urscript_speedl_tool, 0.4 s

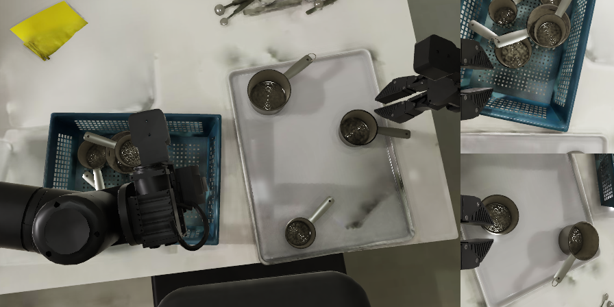R 261 764 240, -45 89 3, 15 4 99, 19. L -111 737 82, -6 99 12, 98 3 20, 26. Camera 862, -4 98 19, 100 4 0

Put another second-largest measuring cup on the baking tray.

speedl(in_tool([0.000, 0.000, 0.000, 0.00, 0.00, 0.00]), a=5) # right
rq_move(208) # right
speedl(in_tool([0.020, -0.029, 0.032, 0.03, 0.13, 0.02]), a=5) # left
rq_move(190) # left
